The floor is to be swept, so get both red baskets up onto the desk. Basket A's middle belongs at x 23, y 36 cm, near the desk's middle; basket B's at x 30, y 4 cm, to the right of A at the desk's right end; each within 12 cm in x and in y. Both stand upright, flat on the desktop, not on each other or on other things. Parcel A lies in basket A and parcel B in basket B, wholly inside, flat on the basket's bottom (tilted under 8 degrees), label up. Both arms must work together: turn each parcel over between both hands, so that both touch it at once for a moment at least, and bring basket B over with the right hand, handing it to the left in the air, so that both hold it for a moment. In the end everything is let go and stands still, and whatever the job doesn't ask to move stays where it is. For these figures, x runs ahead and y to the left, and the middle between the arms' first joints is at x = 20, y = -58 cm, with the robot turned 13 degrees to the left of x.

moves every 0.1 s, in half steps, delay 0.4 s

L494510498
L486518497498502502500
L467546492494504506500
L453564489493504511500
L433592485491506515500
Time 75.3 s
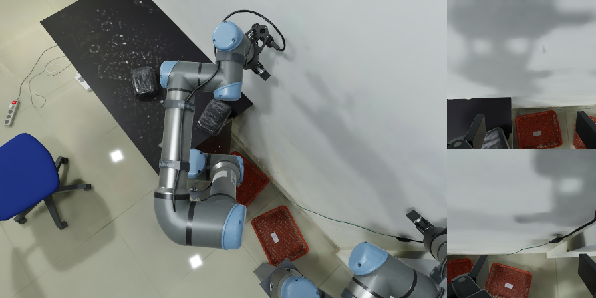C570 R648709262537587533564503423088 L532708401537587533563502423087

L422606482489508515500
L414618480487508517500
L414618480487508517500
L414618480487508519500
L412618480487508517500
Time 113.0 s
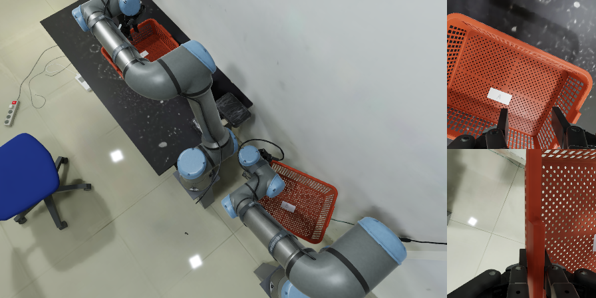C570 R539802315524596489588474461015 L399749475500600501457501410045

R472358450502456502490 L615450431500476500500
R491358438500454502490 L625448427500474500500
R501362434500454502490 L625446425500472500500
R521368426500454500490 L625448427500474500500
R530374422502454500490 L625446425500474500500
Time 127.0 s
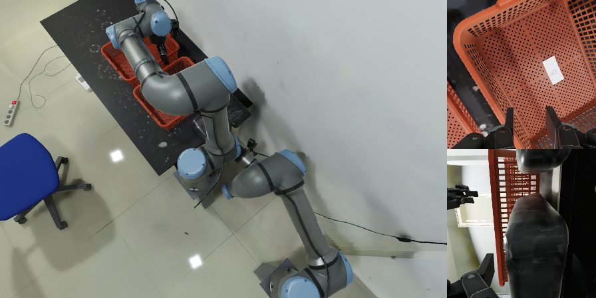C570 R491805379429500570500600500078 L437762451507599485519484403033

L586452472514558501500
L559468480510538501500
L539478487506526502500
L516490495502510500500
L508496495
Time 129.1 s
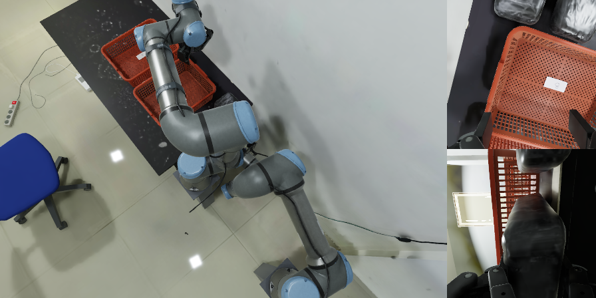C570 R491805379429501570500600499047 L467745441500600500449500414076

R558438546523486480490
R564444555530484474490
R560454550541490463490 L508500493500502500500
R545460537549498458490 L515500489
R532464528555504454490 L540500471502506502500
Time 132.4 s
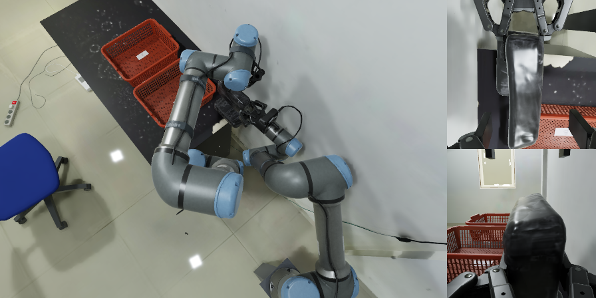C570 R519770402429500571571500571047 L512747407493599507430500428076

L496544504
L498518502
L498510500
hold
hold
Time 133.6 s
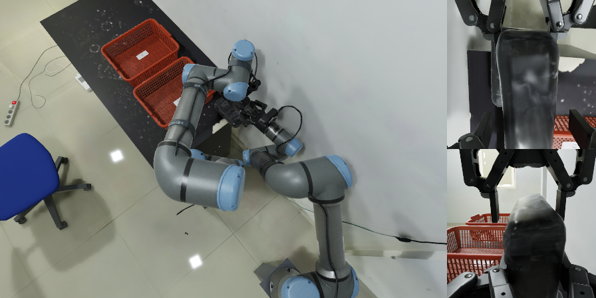C570 R519770402429500571571500571047 L511765409492599507430500429076

L500502496498500500460
L500502496498500500460
L500502496498500500460
hold
hold
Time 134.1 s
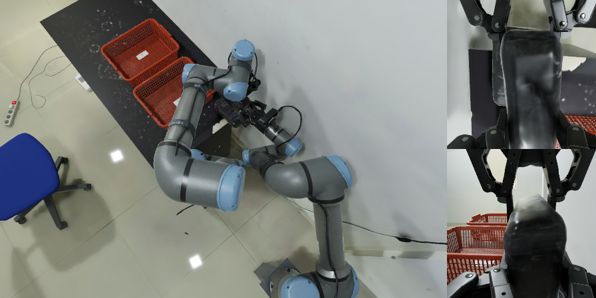C570 R518769401429500570570500571046 L511764409492599508430500429046

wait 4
R504500502500500498540
R504500500500500498540
R511500491500500500540
R516500479500500500534 L500500500500500500460
R535502453498500502521 L500500500500500500460
R545502435496500502508 L500500500500500500460
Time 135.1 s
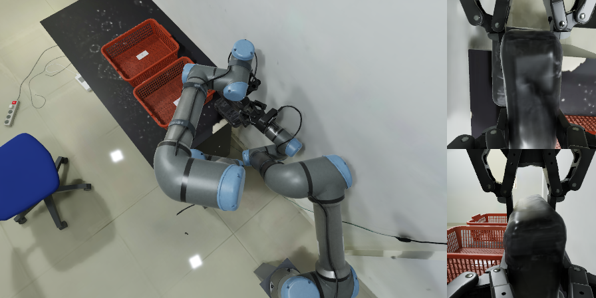C570 R518769401429500570570500571046 L511764409492599508430500429046

R547506434489502513500 L490498507502502498490
R538510445483504519500 L479496512504502494490
R524518466470504534500 L448492530509504485490
R514524479463506543500 L427486539513504481490
R507530487456506551500 L394482558516506473490
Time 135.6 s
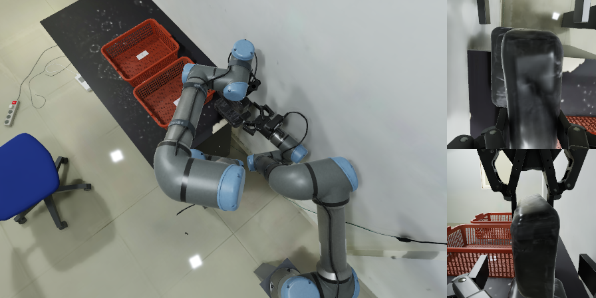C570 R524770393429500570570502571088 L511764409492599507430500429047

R505536486454508554500 L380478565518506469490
R505536486450506558500 L367478572521508464490
R505538486450506558500 L369478570521508464490
R505538486450506558500 L364486566525508460490
R505538486452508556500 L362492564529508458490
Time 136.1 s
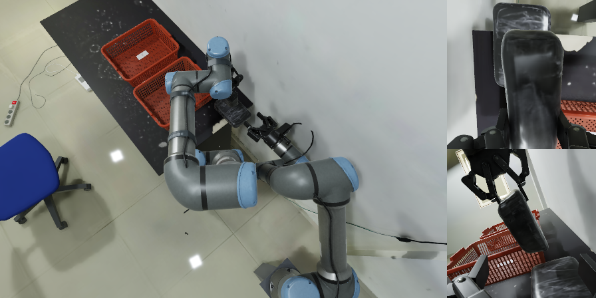C570 R529773386432497574567540563088 L496762417507599515428515432047

R505536488450508556500 L375512549535506457490
R505536488450506556500 L390528538535506459490
R503536488454506554500 L423566522528504468490
R503538488459506549500 L445594514518502477490
R502554498469506536500 L476620506509500489490
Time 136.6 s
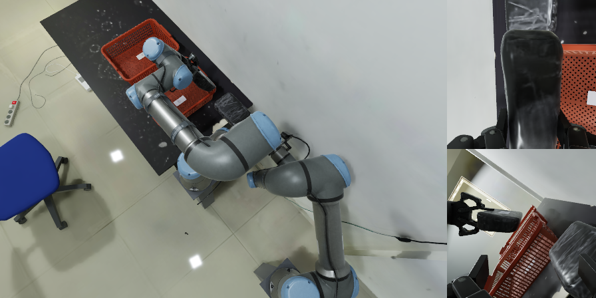C570 R530780383438496579540585535088 L465759432538587532434550443047

R501568508476504528500 L488626503
R495586518487502515500 L500604500
R494594525492500507500 L500580500
R495578520 L498550500
R497554514 L500538500
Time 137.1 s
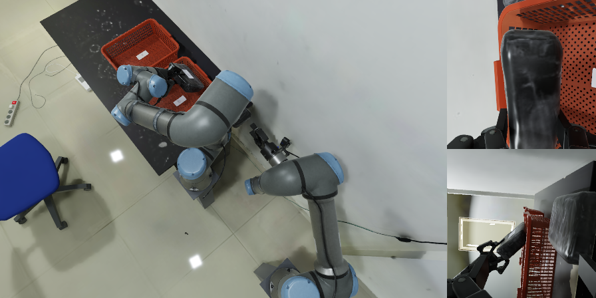C570 R530789381443499582505600504088 L451778437555571545445570455047

R500526504 L500518500
R502514502 L500508500
R502506498
R502506500
R502506500
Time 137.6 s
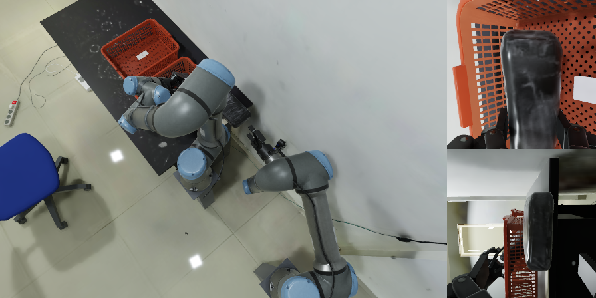C570 R529803385443500582500600500088 L451792437555571545445571455047

R502506500
R502504498
hold
hold
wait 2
R495500508500500500490 L498500498500500500540
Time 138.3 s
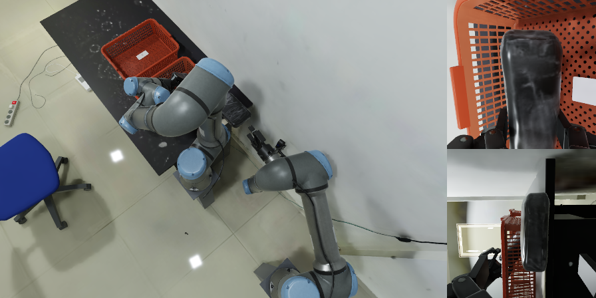C570 R529805385443501582501600500088 L451793436555571545445571455047

R489500517500500500490 L498502498500500500540
R478500532500500500491 L494508494500500500540
R473500540 L489516491500500500536
R467500547 L483524483500500500524
R467502547 L479528482500500500512
R467502547 L476528480
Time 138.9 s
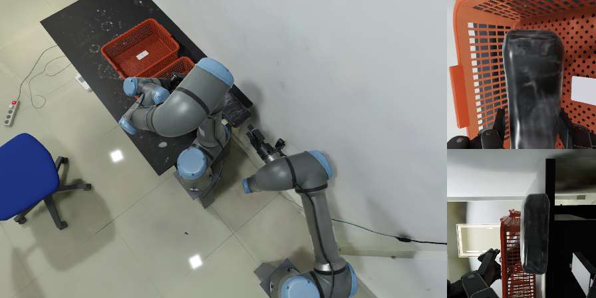C570 R528805387443501582501600500078 L450793436555571545445571455057

R469502546 L474528478
R475500536 L468510472
R480500528 L461494467
R489500513 L470454476
R494500506 L485426487
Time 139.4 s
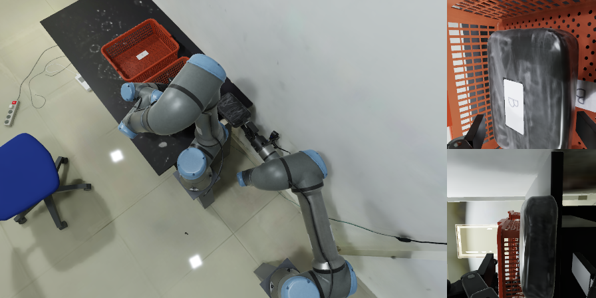C570 R522805396443501582501600500078 L447798433555571545446571455087

L500386500
L502366504498500502500
L519354513487494513500
L538356519476488522500
L562380530462480533500
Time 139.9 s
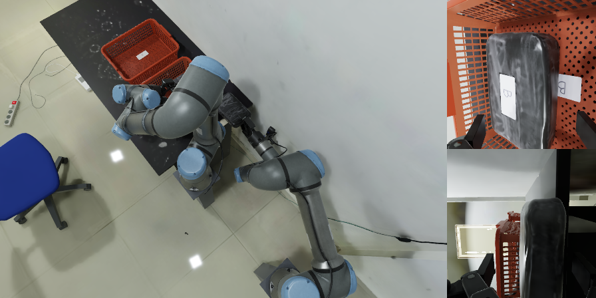C570 R519805402443501582501600500078 L441791428555571545446571455087

L573400537455474539500
L583422540447470546500
L583426540447470548500
L575440535453474542500
L564448529460478535500
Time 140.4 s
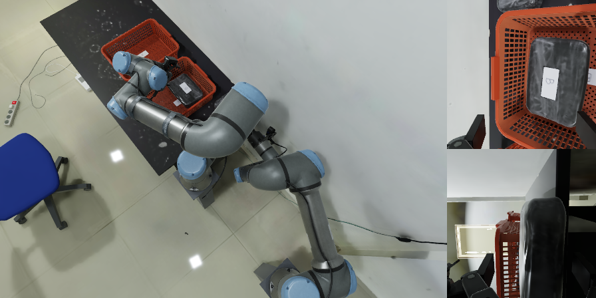C570 R519805402443501582501600500078 L448761432540584536441553439087

L543464519472486522500
L529474514481490515500
L512490505492496507500
L506496504
hold
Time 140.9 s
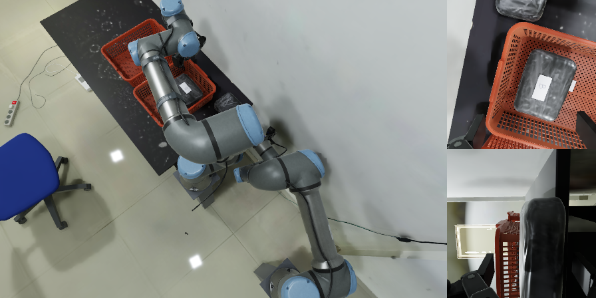C570 R519805402443501582501600500078 L464747440505600505447507416087

hold
hold
R500500500500500502460 L502500500500500500488
R500500500500500502460 L502500500500500500488
R498500500500500500460 L502500500500500500489
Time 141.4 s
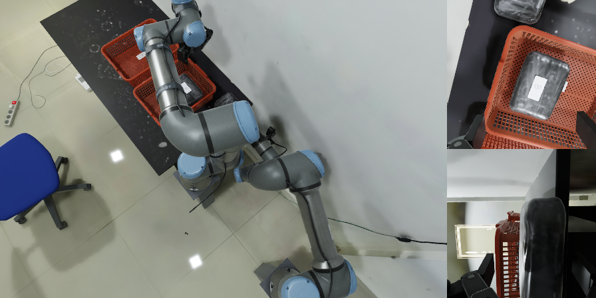C570 R519805402443501582501600500078 L467745441500600500449500414087

R498500502500500500460
R498500502500500500460
R500496502502500502463
R502488498500500500467
R500478496500500500467
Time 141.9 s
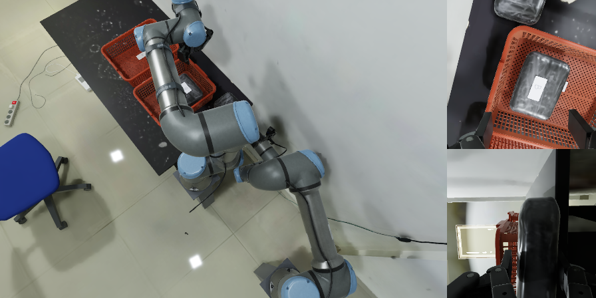C570 R519805402443501582500600499041 L467745441500600500449500414075

R499444492500500500467
R499416490
R497406488504500496490
R497416490508500493490
R498442494517498483490
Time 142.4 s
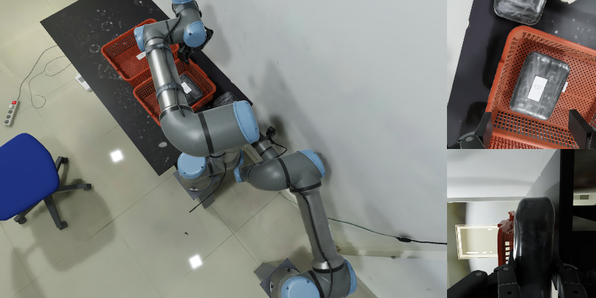C570 R518804402443501582500600499033 L467745441500600500449500414075

R500460498524498474490
R500474502535498459490
R500472504545498453490
R500470504550496448490
R500472504550496446490
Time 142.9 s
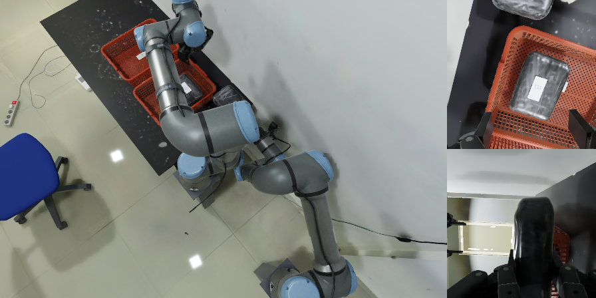C570 R518787399443499582504600504033 L467745441500600500449500414075

R502476504550496446490 L509500491
R502474506552496444490 L521500484500504500500
R502472506552496446490 L550500464500508500500
R500474506550498444490 L570500449500512500500
R500470504550498446490 L599498427500516500500
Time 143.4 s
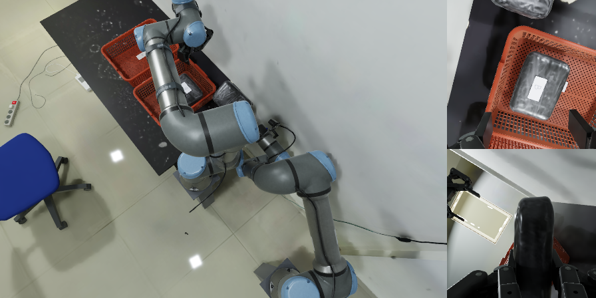C570 R518781400439493579542582540033 L467745441500600500449500414075

R502468504550496446490 L612498416500518500500
R502468504545496453490 L624500409500520500500
R502472506539496459490 L622500409500520500500
R500480504526498472490 L608500420500518500500
R502484504517500483490 L593500431500516500500
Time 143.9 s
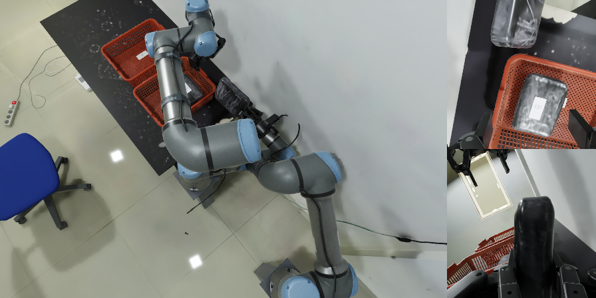C570 R518775401433490574567535566033 L482744430500600500442500418075

R502490500508500493490 L565502453498510500500
R502494500 L544500467498506500500
L517500487
L506498496
hold
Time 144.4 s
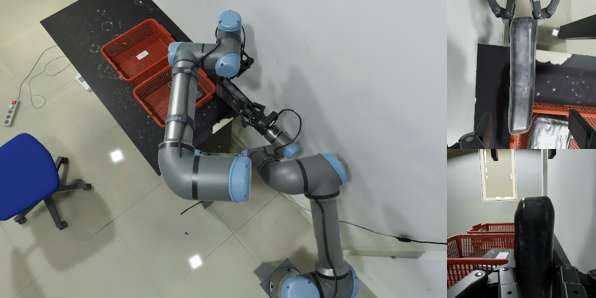C570 R518771401429491570570501571033 L507744412500600500431500427075

hold
L500510502500500500485
L500522502500500500485
L498550502500500500485
L498568500
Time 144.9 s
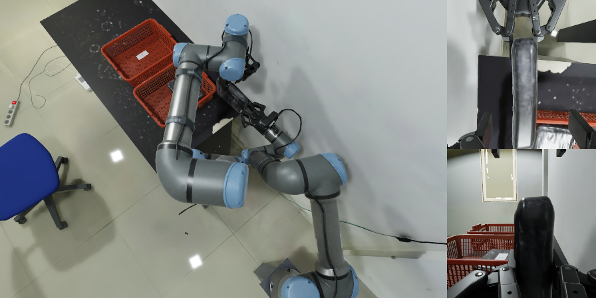C570 R518771401429490570570500571033 L511744409500600500430500428075

L498580500
L498578502
L498562502500500502500
L498544500
L498520500
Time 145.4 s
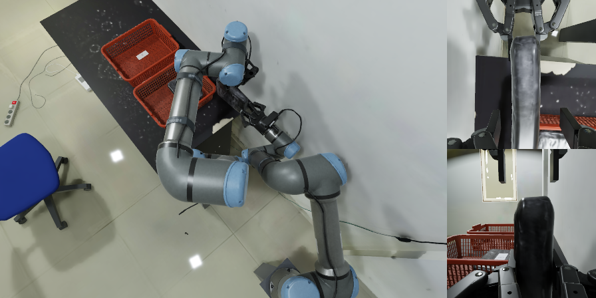C570 R518771401429490570570500571033 L510752409500600500430500428060

L500510500
hold
hold
hold
hold
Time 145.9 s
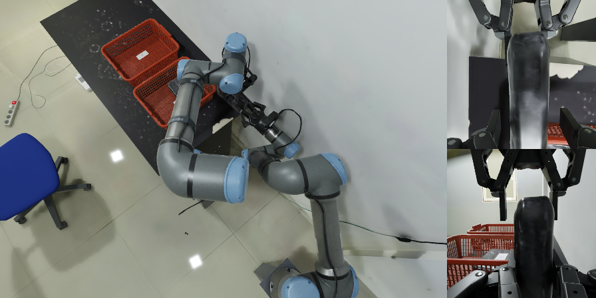C570 R518771401429490570570500571033 L510764409499600500430499428060

L500500500500500500460
L500500500500500500460
L500500500500500500460
L500500500500500500460
R500500502500502500469 L500502498500502500466
R500500502500502500469 L500502498500502500467
R500500502500502500469 L500502498500500500467
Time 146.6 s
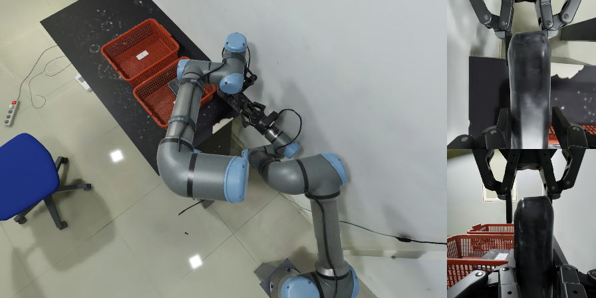C570 R518771401429490570570500571032 L510764410499600500430500428040

hold
hold
hold
hold
hold
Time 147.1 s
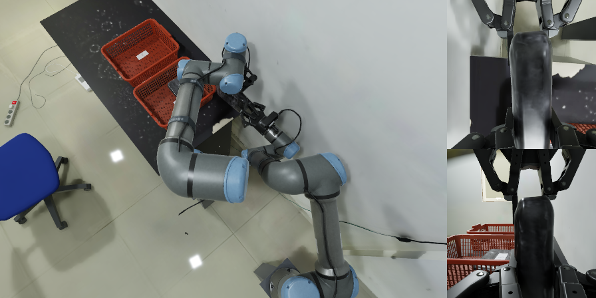C570 R518771401429490570570500571031 L510764410499600501430500429033

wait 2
R502498500500500500540
R502498500500500500540
R506498494500500500540
R509498485500500500540 L500500500500500500466
R522498466500500500534 L500500500500500500466
R531496454500500500521 L500500500500500500466
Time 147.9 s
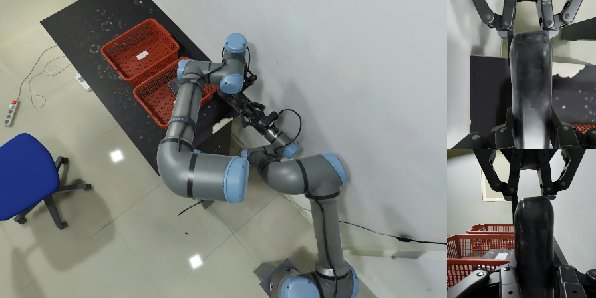C570 R518771401429490570570500571031 L510764410499600501430500428033

R538496443500500500508 L488498507502502498490
R538496443 L479496516504502496490
R529496458 L449492538507502491490
R520496470 L430490551511502489490
R507496487 L399488574515504485490
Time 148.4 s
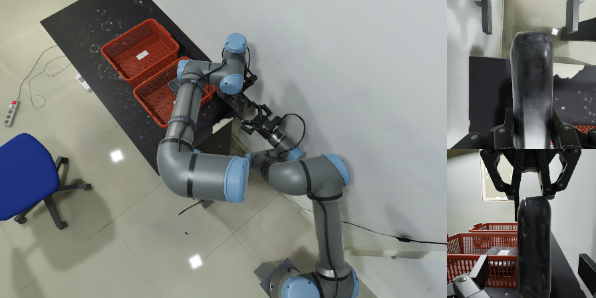C570 R523771395429490570571500571088 L510764410499600500430500429034

R504496494 L386486583517504481490
R500496500 L374486591518504479490
R500496500 L374482593519504481490
R500496500 L374484593519504481490
L373482596519504481490
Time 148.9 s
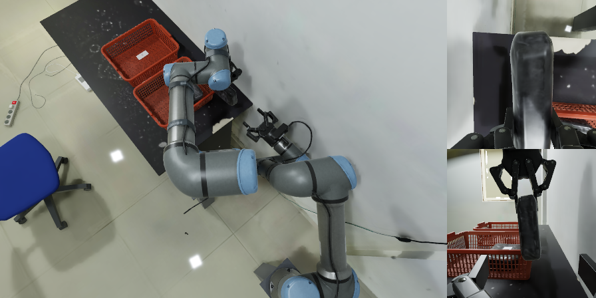C570 R528771388430490570571500571088 L495763420508599508429511431034

L373486596519504481490
L375488597519504481490
L377494599519504481490
L379498601517502481490
L381504603517502483490
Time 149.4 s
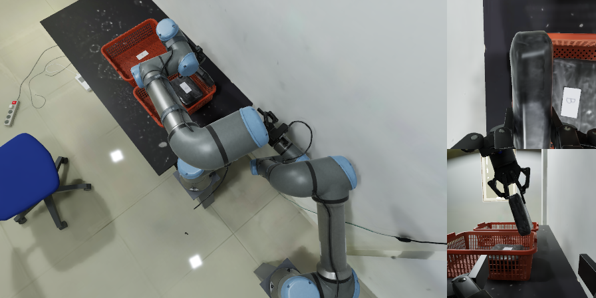C570 R528771388429490570570500571088 L467759441524595521430532436034

L383506605515502483490
L383508607515502483490
L384508609515502483490
L383510607515502483490
L385510607515502483490
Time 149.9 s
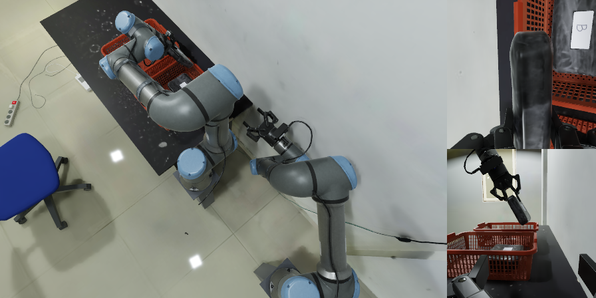C570 R528771388429490570570500571088 L440759464538586532435550443034

L395520598513502485490
L404528589513502487490
L432560561509502491490
L451584544506500494490
L477614518
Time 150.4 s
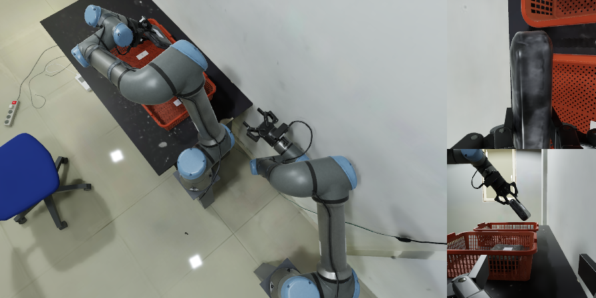C570 R528771388429490570570500571088 L417760486549577540441563450034

L489626509
L498608498
L498586500
L498554500
L498542500
